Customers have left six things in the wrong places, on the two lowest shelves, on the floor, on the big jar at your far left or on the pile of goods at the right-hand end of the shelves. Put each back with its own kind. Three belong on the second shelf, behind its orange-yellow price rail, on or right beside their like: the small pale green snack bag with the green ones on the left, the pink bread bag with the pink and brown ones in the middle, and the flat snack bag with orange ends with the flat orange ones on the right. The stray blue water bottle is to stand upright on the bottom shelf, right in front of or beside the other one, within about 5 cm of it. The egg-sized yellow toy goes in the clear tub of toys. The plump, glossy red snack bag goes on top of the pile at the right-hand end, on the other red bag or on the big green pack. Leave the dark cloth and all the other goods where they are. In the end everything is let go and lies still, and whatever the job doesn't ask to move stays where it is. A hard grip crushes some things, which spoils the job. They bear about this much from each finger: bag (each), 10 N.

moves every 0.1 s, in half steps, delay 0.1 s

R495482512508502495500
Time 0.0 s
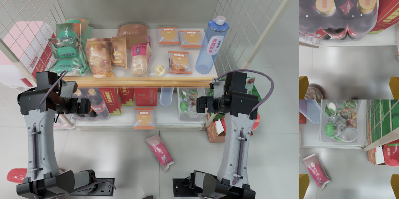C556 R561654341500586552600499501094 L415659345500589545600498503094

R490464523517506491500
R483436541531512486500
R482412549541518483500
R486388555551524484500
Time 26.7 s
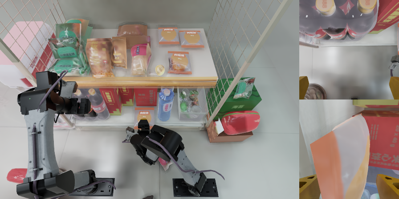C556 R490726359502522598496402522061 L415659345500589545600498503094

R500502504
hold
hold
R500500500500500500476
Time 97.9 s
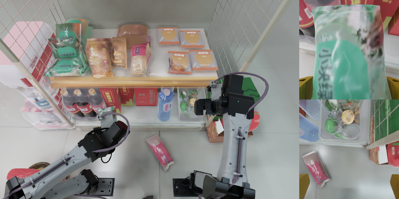C556 R561659341499587549600499504093 L447688337480563575597500526077

L449362534517474491500
L447362538517474493500
L445366540514476495500
L442374544512478497500
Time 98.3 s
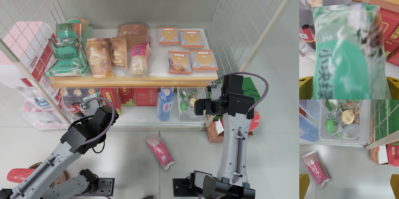C556 R561659341499587549600499504093 L438665342472557577591490540077

L442380548510482499500
L444394554506486498500
L447406558502490498500
L447422568498492498500
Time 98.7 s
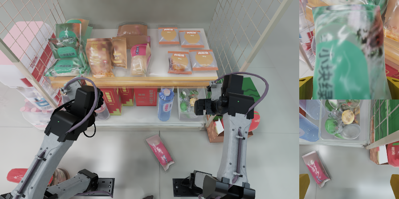C556 R561659341499587549600499504093 L425643350460550577582483554077

L446432576496494498500
L439442592494498500500
L432448603494500500500
L432458607494504500500
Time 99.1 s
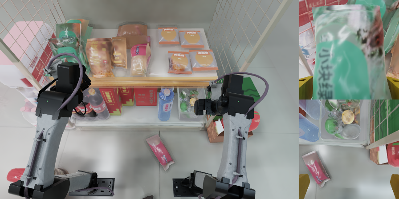C556 R561659341499587549600499504093 L412630362453549573576481562077

L436470605494508500500
L444482598494512500500
L451490590496512502500
L462504577498514502500
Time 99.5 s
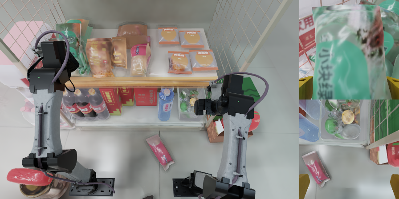C556 R561659341499587549600499504093 L400625377450550571574483565077

L469516566498512502500
L480522551500510500500
L483526537
L486536525
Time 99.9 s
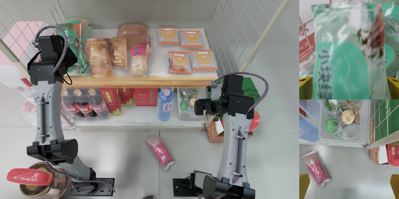C556 R561659341499587549600499504093 L397627386453550573578483561077

L486548519
L487528507
L488506499
L488492495
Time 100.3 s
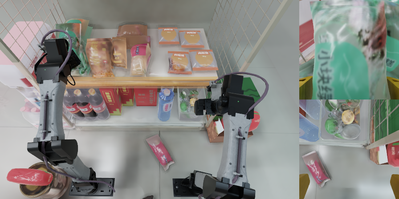C556 R561659341499587549600499504093 L397634390454552572578485561077

L488492497
L488494497
L488494497
L488494497
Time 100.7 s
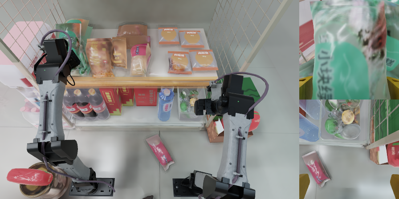C556 R561659341499587549600499504093 L396634390454552572578485560077

L490494499
L490496499
L490496499
L490496499
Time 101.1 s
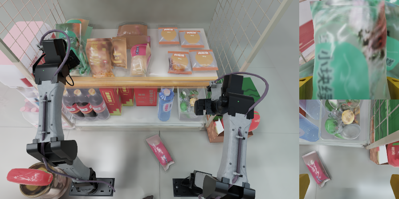C556 R561659341499587549600499504093 L396633390456552573579484559077

L490496497
L492496497
L492496497
L492496497
L492496497
L492496497
L500498502502498502513
L506498504502498502513
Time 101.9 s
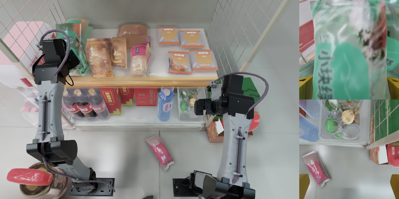C556 R561659341499587549600499504093 L396633390455551573579484559080

L512504503498500500507
L528512506496506498500
L535498495496508496500
L541486483496510496500
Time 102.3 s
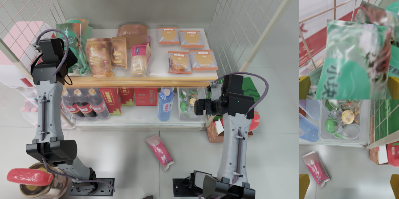C556 R561659341499587549600499504093 L392632389450549572576485563089

L552472476496510496500
L560460475500512496500
L566454473502512494500
L572460473500516494500
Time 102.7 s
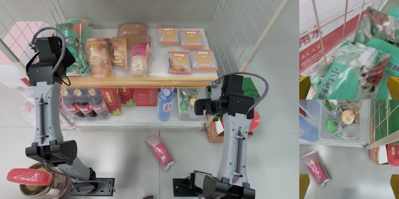C556 R561659341499587549600499504093 L392627384448549570574486566089

L583466464498516494500
L594478457496518494500
L614510447494518496500
L625534435494518496500
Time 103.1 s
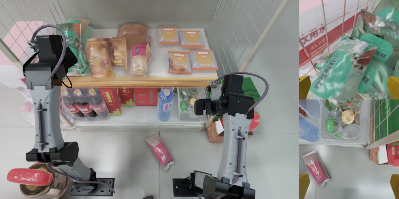C556 R561659341499587549600499504093 L401620375448549570575487565089

L634568432488516497500
L633588440486512499500
L634608456484510501500
L633618460482508503500
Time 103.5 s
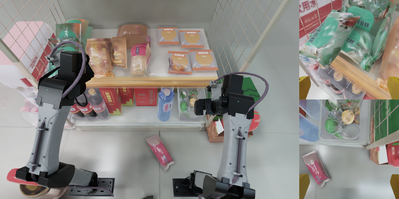C556 R561659341499587549600499504093 L420626363452549573579489560089

L627624462480508502500
L623624463482508501500
L617628465482506499500
L615636465480506496500
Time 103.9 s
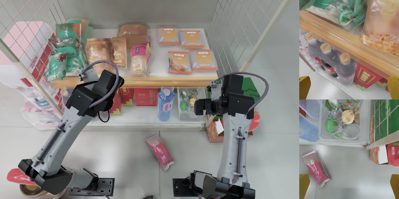C556 R561659341499587549600499504093 L438642356453553571582496557089

L615648465476506496500
L613658461472504496500
L610660456472504496500
L608660450472504496500
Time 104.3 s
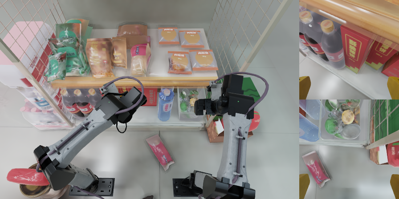C556 R561659341499587549600499504093 L453660353455557568583498556089

L608660446472504494500
L611660442473504492500
L609662436473504492500
L606662432475504492500
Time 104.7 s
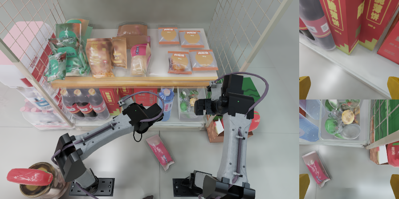C556 R561659341499587549600499504093 L468680348457562565583500555089

L604660428474504494500
L600660423474502496500
L600660421474504496500
L600656419476504496500
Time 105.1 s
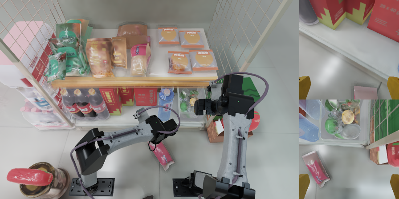C556 R561659341499587549600499504093 L484701343460566563584498554089

L598648419478504496500
L600640419480504494500
L590628423480502494500
L578620424480502494500
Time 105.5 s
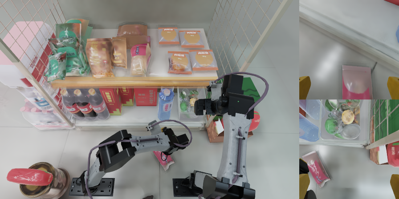C556 R561659341499587549600499504093 L497719337462569562585499553089

L564608427482502497500
L552598428482504499500
L533572436482504501500
L518552445484504503500
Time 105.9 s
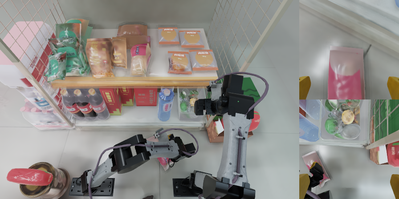C556 R561659341499587549600499504093 L508732332465571561585496553089

L512538453484504503500
L512536455484504505500
L510536453484504505500
L510538453484504505500
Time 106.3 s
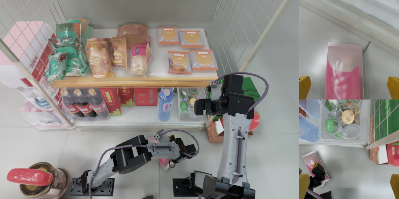C556 R561659341499587549600499504093 L509735331466572561584495553089

L503534458485504507500
L500522472490502505500
L497508488494500504500
hold
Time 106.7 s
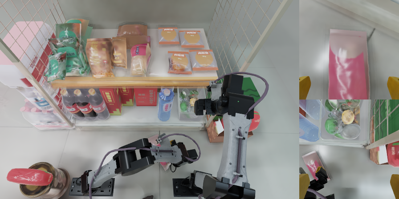C556 R561659341499587549600499504093 L511739326466574557586499552089

hold
hold
hold
L500522502
L500544504
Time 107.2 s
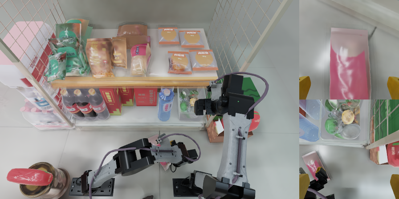C556 R561659341499587549600499504093 L510739325465575556585501552089

L498566506
L496576506
L490576505500498502500
L484576505
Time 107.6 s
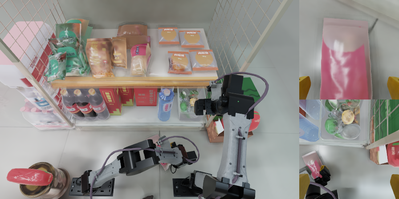C556 R561659341499587549600499504093 L512749326466575556585499552089

L482564505
L484552505
L484532503
L484518503
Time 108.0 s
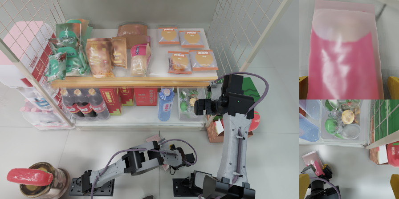C556 R561659341499587549600499504093 L512759326466575556585500552089

L486510503
L486508503
L486508503
L486508503
L486508503
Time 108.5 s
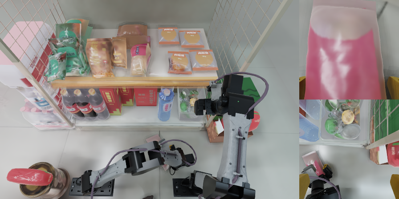C556 R561659341499587549600499504093 L512759326466575556585500552089

L488504503
L492502503
L496500502
hold
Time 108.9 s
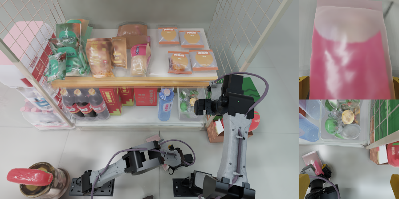C556 R561659341499587549600499504093 L510760326465575556585501553089

hold
L502498502500500500486
L502498500500500500486
L502498502500500500493
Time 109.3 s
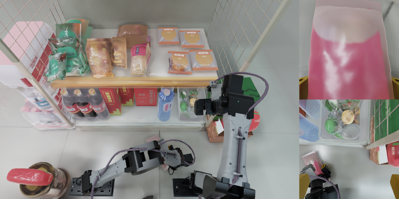C556 R561659341499587549600499504093 L510760326465575556585501553080

hold
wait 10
L504500498
hold
hold
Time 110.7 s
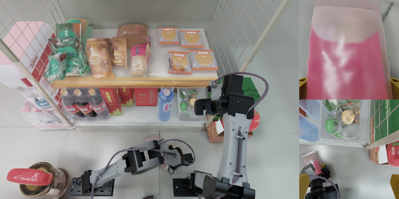C556 R561659341499587549600499504093 L510760326465575556585500553078

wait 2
L498486498
L496474500
L494456500
L496438502
L500440504
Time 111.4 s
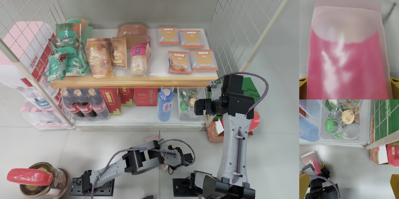C556 R561659341499587549600499504093 L508760326463575555585503553078

L504448504505500492500
L498464504502500494500
L494472502
L494472502
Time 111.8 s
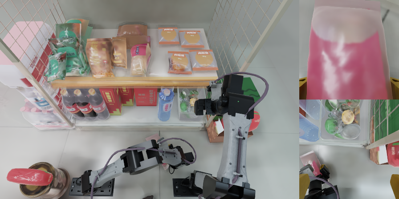C556 R561659341499587549600499504093 L509756326464575555585502553078

L496472504
L500476504
L500486504
L498494502
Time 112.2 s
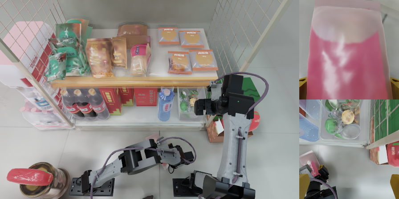C556 R561659341499587549600499504093 L509753326465576556585500553078

hold
hold
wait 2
L496476502504502502500
L492452501506502502500
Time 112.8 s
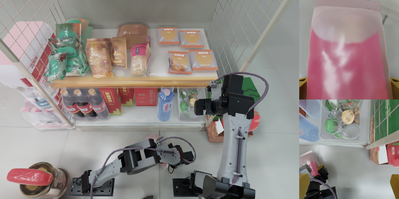C556 R561659341499587549600499504093 L509752326465576555585501553078

L488418505510504503500
L489396507514506501500
L487380511516508503500
L483374513518510503500
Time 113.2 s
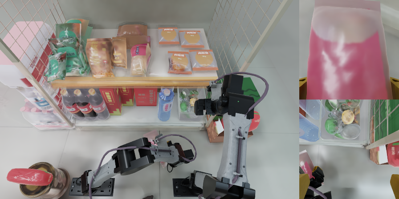C556 R561659341499587549600499504093 L506742327465574557585500552078

L481368517520512506500
L479364518520514506500
L478360522520514506500
L476356524520514506500
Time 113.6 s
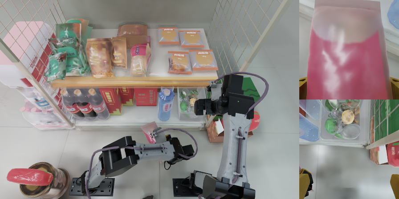C556 R561659341499587549600499504093 L503717329467568565588497547078

L476356530522514506500
L483352535522514502500
L487346539524514500500
L487340541524514500500
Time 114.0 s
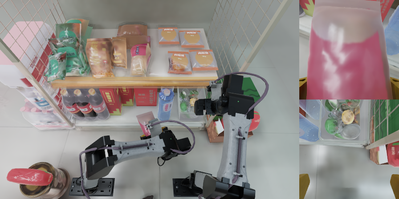C556 R561659341499587549600499504093 L497694332470562572591496541078

L485340543524512500500
L482342547524512500500
L482356551522510502500
L480366553520510504500
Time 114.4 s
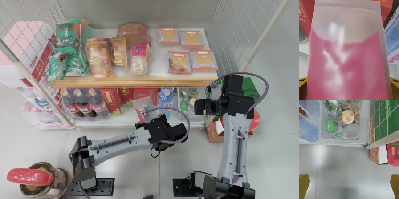C556 R561659341499587549600499504093 L493670339476555580593489536078

L480378557516510505500
L479386561512510507500
L481390571510510505500
L480392579508512505500
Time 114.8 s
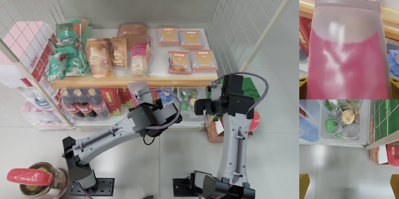C556 R561659341499587549600499504093 L489654347478551583594487533078

L481406587503516508500
L485420591499520510500
L492440604497526516500
L499456616495532518500
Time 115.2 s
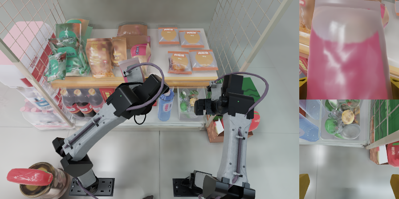C556 R561659341499587549600499504093 L481635361480546587594483531078

L500468626494538520500
L502472633496544520500
L504478629503548518500
L510484625505552518500
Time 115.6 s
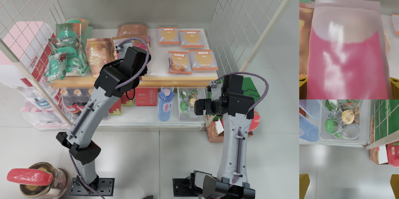C556 R561659341499587549600499504093 L473624383486543589597489521078

L515500612505550518500
L522508604507548515500
L530524579505542510500
L534528559506534506500
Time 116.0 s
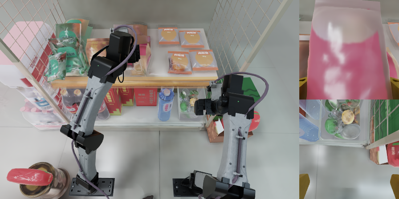C556 R561659341499587549600499504093 L468622401498538592600496504078

L537540537500526504500
L533538517496520502500
L523520508502514498500
L518512503504512494500
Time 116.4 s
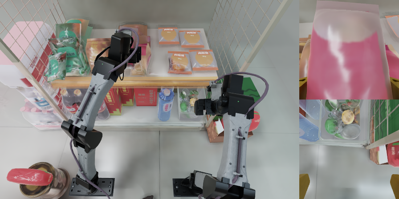C556 R561659341499587549600499504093 L470630408503539592600500496078

L518508503502510496500
L518508503500510496500
L522504506500510496500
L522504504500510496500
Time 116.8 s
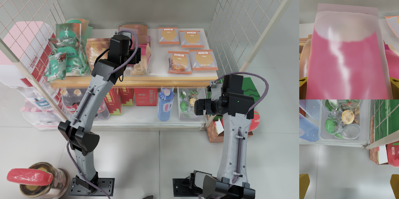C556 R561659341499587549600499504093 L470631408504538593600500496078

L522500504500510496500
L520502504500510496500
L518500503500508496500
L514500505500506498500
